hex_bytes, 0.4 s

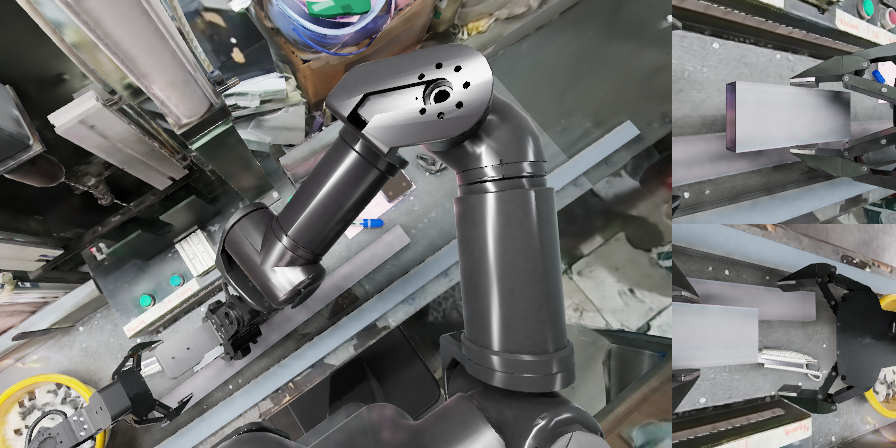R -222 641 -92, -51 78 -35, -57 0 82, 49. L -301 674 -145, 55 75 38, 57 0 -82, 107. Camera 759, 0 98 20, 100 0 0

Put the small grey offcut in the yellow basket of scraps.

8018037FD8007FE800BB590B811823800800800536
